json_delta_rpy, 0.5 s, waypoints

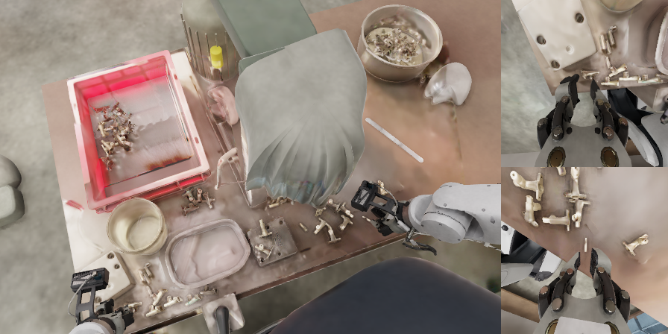R 262 -353 34, 28 16 -95, 49 -87 0, 18. L 344 306 62, 33 -9 -94, -25 -97 0, 20. Camera 203 42 937, 34 -17 -92, -45 -89 0

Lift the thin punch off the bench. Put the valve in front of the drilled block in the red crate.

{"right": {"position": {"x": 1.6, "y": 1.8, "z": -14.0}, "rotation": {"roll": -0.1, "pitch": 0.0, "yaw": -0.5}, "grip": 0.14}, "left": {"position": {"x": 5.4, "y": -0.8, "z": -8.2}, "rotation": {"roll": 0.2, "pitch": 0.0, "yaw": -2.8}, "grip": 0.17}}
